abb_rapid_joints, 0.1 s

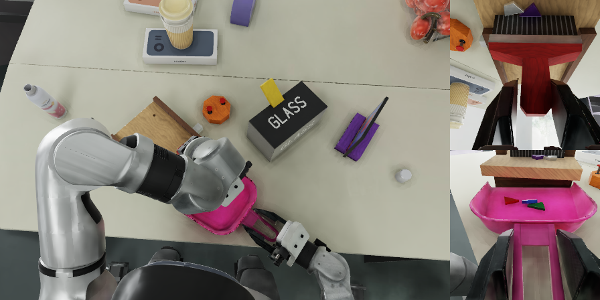R joints 16 -32 12 -7 20 -16 50, 184 -59 40, 42 90 -12, 91 -42 -1, 34. L joints -132 31 -109 -28 -31 63 -65, 260 75 147, 31 40 -86, -81 58 -3, 24. Camera 70 -22 728, 34 6 -94, 16 -99 0
T_ROB_R: MoveAbsJ [16.4,-31.6,11.7,-7.0,20.3,-15.7,50.2], vmax, fine, tool0;
T_ROB_R: g_MoveTo 33.6;
T_ROB_L: MoveAbsJ [-131.5,31.1,-109.1,-27.6,-31.3,63.0,-64.9], vmax, fine, tool0;
T_ROB_L: g_MoveTo 23.8;

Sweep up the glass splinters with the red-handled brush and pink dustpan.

T_ROB_R: g_MoveTo 0.0;
T_ROB_L: MoveAbsJ [-131.1,23.9,-104.3,-23.6,-34.8,67.9,-66.7], vmax, fine, tool0;
T_ROB_L: g_MoveTo 0.0;
